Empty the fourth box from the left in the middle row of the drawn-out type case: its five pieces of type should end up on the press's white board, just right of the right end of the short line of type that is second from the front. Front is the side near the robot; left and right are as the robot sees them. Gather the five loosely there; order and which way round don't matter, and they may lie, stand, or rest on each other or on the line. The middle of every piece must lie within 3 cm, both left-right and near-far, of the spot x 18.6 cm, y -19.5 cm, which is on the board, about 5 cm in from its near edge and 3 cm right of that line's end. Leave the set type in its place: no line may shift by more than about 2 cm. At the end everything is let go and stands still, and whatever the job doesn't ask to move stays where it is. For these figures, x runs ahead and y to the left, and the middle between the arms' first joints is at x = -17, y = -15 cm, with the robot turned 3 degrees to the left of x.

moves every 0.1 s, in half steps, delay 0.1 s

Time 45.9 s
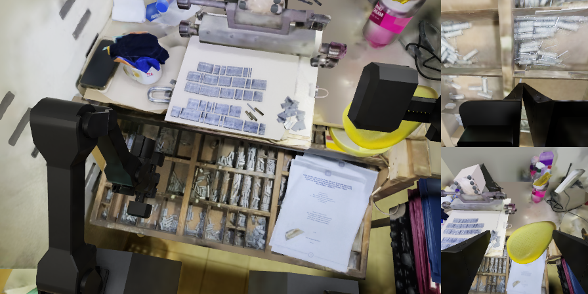C566 R559571301510560579599501486086 L451712308501599512519488597000

L511498509
L513498509
L513498511
L513498511
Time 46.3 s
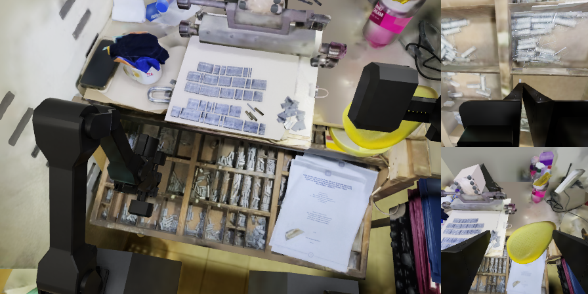C566 R559571301510560579599501486086 L452712308500599512520489597000

L509496507
L506492505
L498488500502504500500
L496484494502506502500
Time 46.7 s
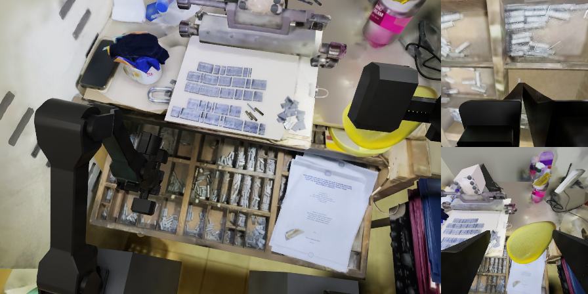C566 R559571301510560579599501486086 L454711310501599512520488597000

L496488494
L495488492502504502500
L494484495502506502500
L496488496502506502500
